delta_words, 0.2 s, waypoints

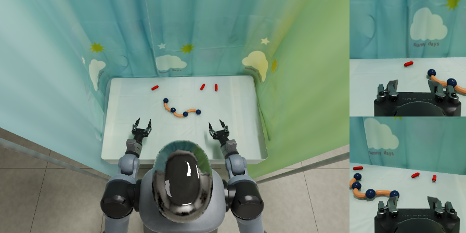R 212 1115 451, -22 36 90, 97 -1 24, 62. L -195 1108 466, 16 33 93, 99 -4 -16, 64. Camera 1215, -2 92 40, 100 2 0

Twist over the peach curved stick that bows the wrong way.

R left 11 down 3 away 14 tipnear 3 ccw 9 tipright 4 close 32 L right 18 down 7 away 22 tipnear 2 cw 2 tipright 1 close 16
